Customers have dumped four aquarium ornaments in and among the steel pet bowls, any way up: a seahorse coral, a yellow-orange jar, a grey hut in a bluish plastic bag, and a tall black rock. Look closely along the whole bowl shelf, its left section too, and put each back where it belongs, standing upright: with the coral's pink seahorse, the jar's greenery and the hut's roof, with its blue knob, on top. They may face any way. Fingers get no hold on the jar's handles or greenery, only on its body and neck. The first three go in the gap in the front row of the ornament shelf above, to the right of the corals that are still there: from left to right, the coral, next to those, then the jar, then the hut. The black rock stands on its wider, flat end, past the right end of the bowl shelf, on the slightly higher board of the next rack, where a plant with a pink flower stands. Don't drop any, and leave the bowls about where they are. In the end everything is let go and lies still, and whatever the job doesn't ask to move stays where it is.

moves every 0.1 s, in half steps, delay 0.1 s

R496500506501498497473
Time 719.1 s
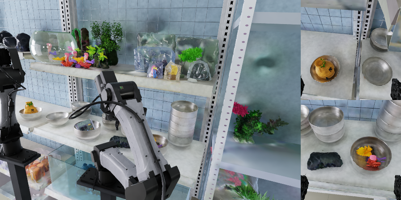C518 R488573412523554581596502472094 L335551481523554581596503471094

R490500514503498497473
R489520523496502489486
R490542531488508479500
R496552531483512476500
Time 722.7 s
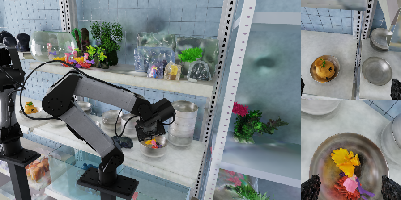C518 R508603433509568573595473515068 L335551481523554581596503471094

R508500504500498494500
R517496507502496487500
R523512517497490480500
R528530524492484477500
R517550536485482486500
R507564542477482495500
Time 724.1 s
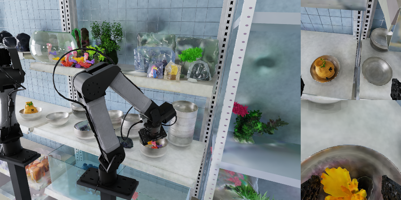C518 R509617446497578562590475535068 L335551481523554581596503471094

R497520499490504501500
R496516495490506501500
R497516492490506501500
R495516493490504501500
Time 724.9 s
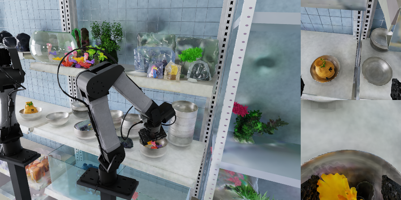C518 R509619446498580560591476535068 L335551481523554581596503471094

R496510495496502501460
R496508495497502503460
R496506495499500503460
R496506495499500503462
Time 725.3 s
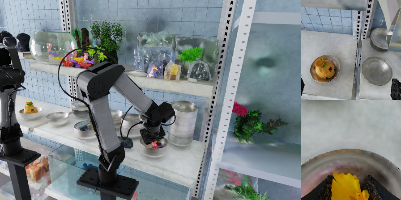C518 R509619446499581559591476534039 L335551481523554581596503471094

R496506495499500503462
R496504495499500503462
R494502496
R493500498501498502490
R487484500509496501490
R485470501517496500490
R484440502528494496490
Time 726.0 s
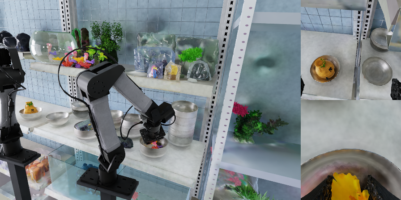C518 R508619446498580560591476534039 L335551481523554581596503471094

R487412505541494490490
R498394507545496484490
R503392508546496481490
R501416504535496485490
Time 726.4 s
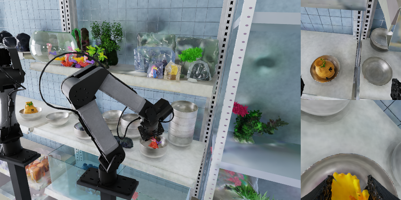C518 R509608445505569572590465528039 L335551481523554581596503471094

R501438502526496489490
R497458503518494491490
R495468504512494493490
R496472506512494493490
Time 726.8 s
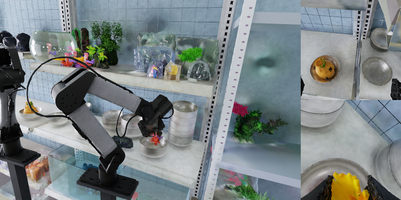C518 R509603445507564576589462524039 L335551481523554581596503471094

R498472505511494494490
R498472505512494492490
R498472507512494492490
R500476506510494492490
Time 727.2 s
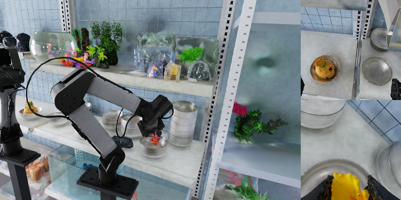C518 R509602445507562578589460524039 L335551481523554581596503471094

R499484504507496495490
R503490503
R503492503
R503494503
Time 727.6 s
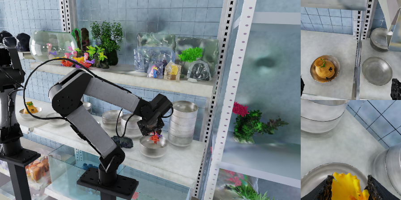C518 R508600445506561579588459525039 L335551481523554581596503471094

R505494502
R505496502
R505496502
R505496502
R505496502
R504496501
R503498501
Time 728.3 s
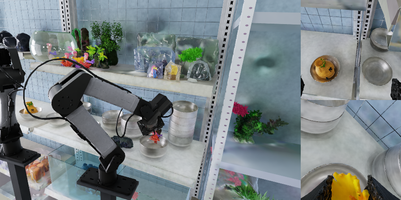C518 R508600445506560580588459525038 L335551481523554581596503471094

hold
hold
hold
hold
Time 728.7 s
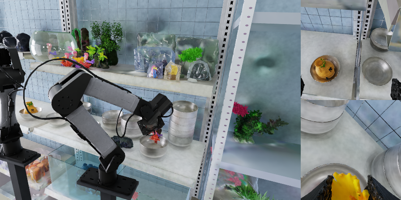C518 R508600446506560580587458525038 L335551481523554581596503471094

R493500498498498501490 L502502499501502502482
R485502495499496503490 L506506498501502504482
R465502485498490507490 L524522489505506507491
R445502477498484511490 L542538481507510512500
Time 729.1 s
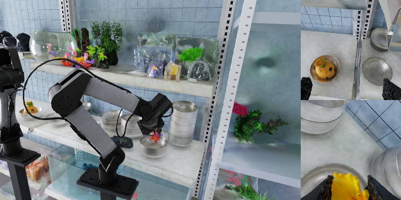C518 R507599445506559580586457526038 L336554480524554581595503470077

R413500459498480518490 L577556466510514516500
R389500446499476522490 L598564460514518521500
R370490434497474522490 L610576458514520521500
R358490430492474526490 L607580461512520521500
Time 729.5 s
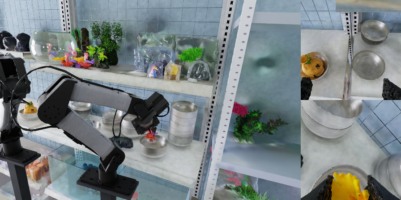C518 R496594438499557582584455532038 L353566473528552581591513461077

R354484431487474528490 L599582469508522516500
R359468438482474528490 L592582473505524513500
R369452443479476529490 L579574484501524508500
R374446445475478532490 L574564493498524505500
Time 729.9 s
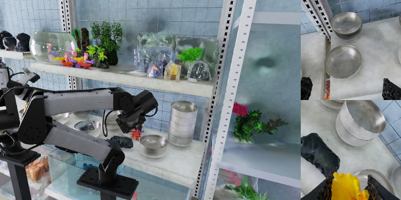C518 R480586431489560579581459542038 L373580466542553574579520441077

R382442449468482541490 L565550504495520504500
R392436447462488543490 L560540514492516503500
R407426455457498547490 L561530523492510503500
R422422460452508551490 L566524529491506503500
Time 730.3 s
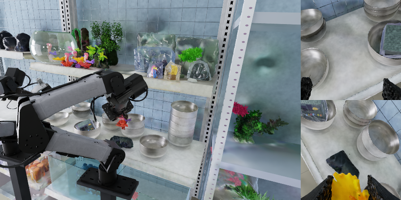C518 R465571427473564572578470555038 L388589464556559558563516424077

R436416470449518552490 L580528527486506507500
R450410478448528551490 L592532524484504508500
R461398491453536547490 L589528517487504511500
R470392500456544543490 L582522511489502510500
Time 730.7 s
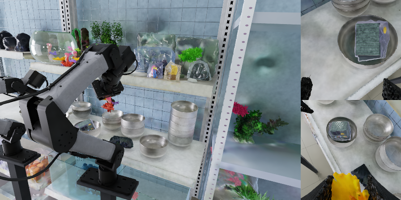C518 R455553425461566565580490559038 L402596461559570540549509413077

R482386515467552537490 L561508510496498508500
R495384527475556530490 L549492512503498501500
R510392558485564522490 L533470520509494495500
R524398585490568514490 L522458526514492491500
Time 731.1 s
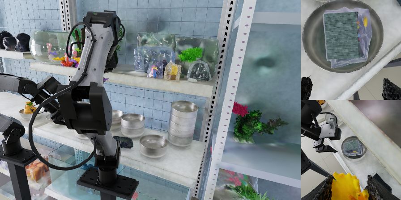C518 R449529427458561567587506549038 L409604458554579530544504410077

R531428623491572505490 L516456528514492491500
R536450647493574498490 L513462525512492492500
R531488646489568493490 L513464523512494492500
R529506634490560491490 L514464522512494492500
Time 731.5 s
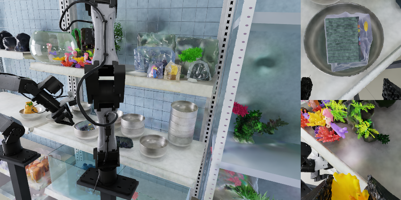C518 R450517448475562574596511524038 L410603459554578533546506411077

R526518603492548490490 L513468519510496492500
R526510572499538492490 L508480512506496494500
R520504550504528494490 L502492506
R514502546507522495490
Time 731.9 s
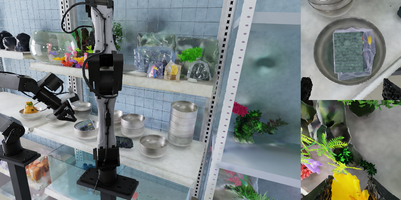C518 R452520461490567574599508506038 L412599462556574537548508413077

R508506540505516496490
R505518537502514495490
R503528531498512494490
R504530524498510494490
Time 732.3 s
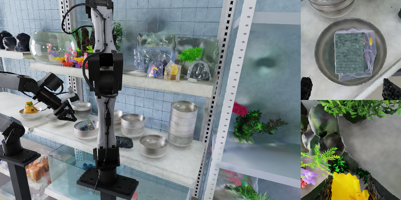C518 R452522463492567574600508504038 L412599462556574537548508413077

R505520515503508497490
R506514511505508496490
R508508505508508497490
R508504505508508497490
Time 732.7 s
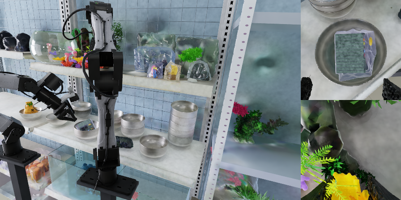C518 R452526464493568573600507503038 L412598462556574538548508413077

R508508505506508498490
R508508505503508497490
R506504506503508497490
R506500506505508496490
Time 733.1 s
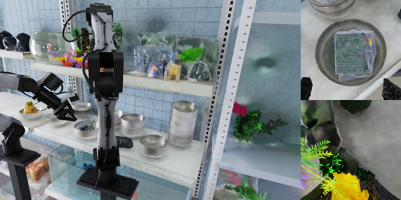C518 R452527464493568573600507503038 L412598462556574538548508413077

R506500506505508496490
R508500505503508497490
R508500505503508497490
R508500504503508497490
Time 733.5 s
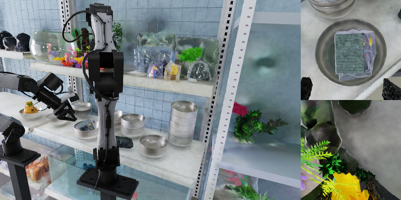C518 R452527464494567574600507502038 L412598462556574538548508413077

R506500504503506497490
hold
hold
hold
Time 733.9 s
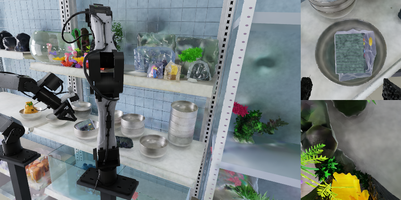C518 R453527465497567575600505499038 L412598462556574538548508413077

hold
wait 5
R497506499 L504502501497502499500
R497512499 L511500502496502495500
R497510499 L520510510492500495500
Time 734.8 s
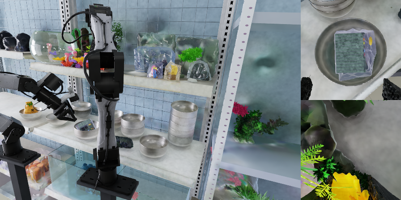C518 R453528465497567574600505499038 L411598462556574537548508413077

L529522515487498492500
R499496503501498502520 L533536520485496493500
R499498503501500502520 L531548521483494495500
R503496501502500499518 L529538517488496496500
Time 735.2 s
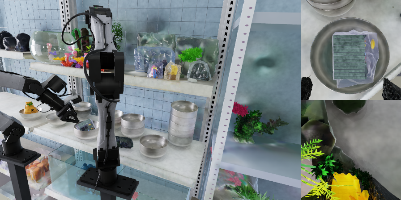C518 R453529465497567575600505499056 L414605464554577533549502413077

R508494497504502499500 L529524517494498494500
R512484485507504495500 L529514515497498491500
R516474473512506492500 L528516513497500492500
R521470452514506485500 L527518509497500492500
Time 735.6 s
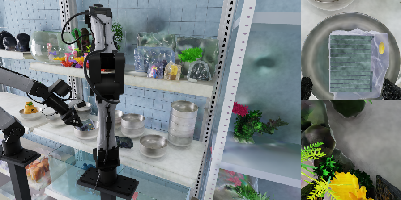C518 R453526463498563577600505499056 L417609466554578532551500414077

R526470437514508480500 L529518509498502494500
R525462427507506483500 L524518506
R522458424497506486500 L523520505497502497500
R513450429499514515500 L519518500
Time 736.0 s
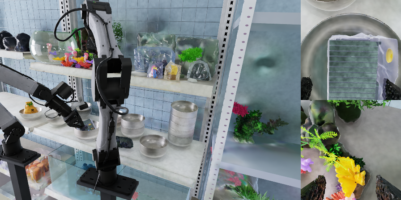C518 R454516453499555584600501501056 L419612467554578532551500414077

R502454434505522543500 L516516498496502499500
R496512423490528567500 L512510498
R492554412479530584500 L510506499
R486588414465534593500 L508504499
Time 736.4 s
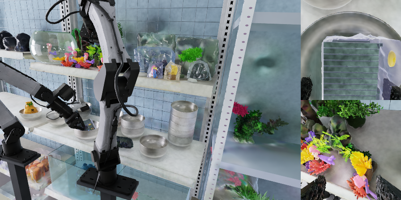C518 R450511442488550586595530496056 L420614467554578531551499414077

R476602426458536596500 L508504497
R460612448452538596500 L508504497
R448616461450538597500 L508504497
R434616471450534597517 L506504498
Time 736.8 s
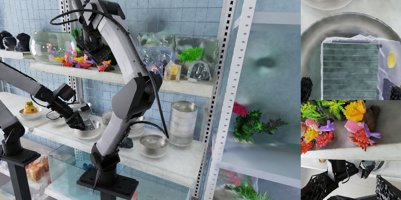C518 R447528429474558577570566475056 L420614467554578531551499414077

R427608469451530600517 L504502499
R423598470456516597509 L504500499499500498460
R422592471461504593500 L504498499499500498460
R429586481472492582500 L502498499500500500460
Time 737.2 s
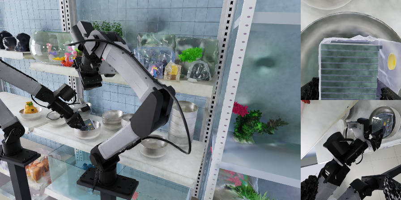C518 R438548424455558568534581453073 L421615467555578531551498414046

R441580489481482573500 L497498503502500499460
R458562507498478558500 L495486504508498499460
R465546515509472550500 L492472507516498498460
R470528517526464542500 L490446508530496494490
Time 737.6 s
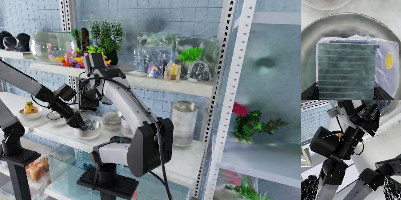C518 R436565426442547566506584446073 L421614467555578531551498414046

R474518516536456536500 L491418512540496488490
R486516520542456529500 L491406512543498484490
R497516522545456524500 L491410512541498485490
R508518523537462521500 L492434507533498492490
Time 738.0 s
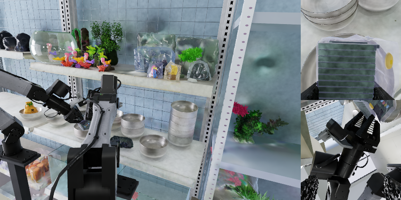C518 R439574435433529569493589456073 L421602467563565543551508414046

R516520520529468517500 L492456503526498495490
R512518510517474513500 L491474505517498500490
R510520505508482512500 L489482510513496502490
R501508496507484508500 L491484512511496502490
